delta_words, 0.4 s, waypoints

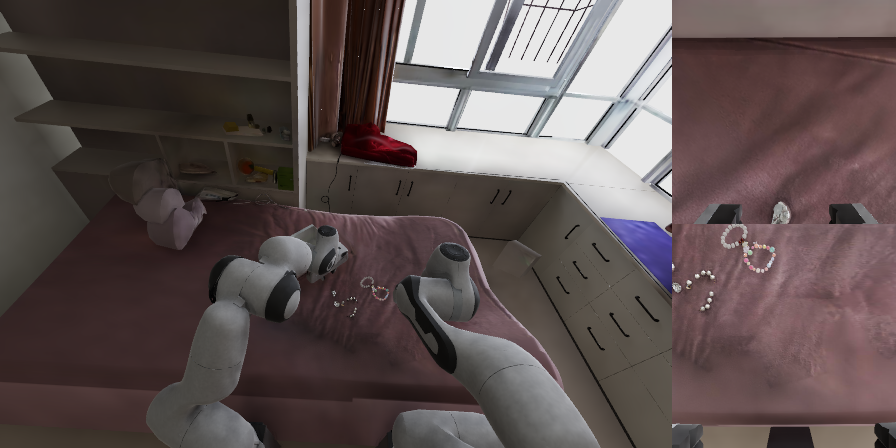R 291 792 436, -2 100 4, 100 2 -5, 78. L -7 1029 716, 1 100 2, 77 -2 64, 42. Camera 1148, 2 71 71, 100 -3 0

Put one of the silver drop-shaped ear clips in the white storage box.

L right 22 down 14 near 32 tipaway 1 ccw 1 open 3
